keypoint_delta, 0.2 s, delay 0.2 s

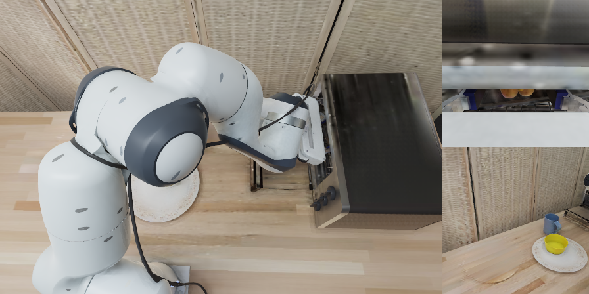R 274 768 405, 87 49 -3, -4 -1 -100, 78. Camera 919, -6 89 44, 100 6 0

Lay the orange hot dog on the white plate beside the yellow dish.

R520508503500499492501499510
